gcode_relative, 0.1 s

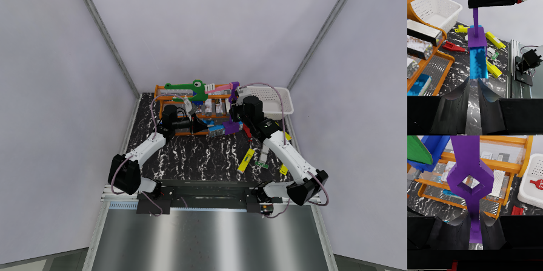R 355 -104 331, 84 36 -40, 37 -93 -7, 16. L 303 26 269, 23 -97 -12, -93 -26 26, 15. Camera -152 17 975, 49 2 -87, 3 -100 -1

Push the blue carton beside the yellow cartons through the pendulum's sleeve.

T1 G91 G1 X-0.7 Y1.2 Z0.6 A0.0 B0.0 C0.3 S0.0
T2 G91 G1 X0.0 Y0.0 Z0.0 A0.0 B0.0 C0.0 S13.9
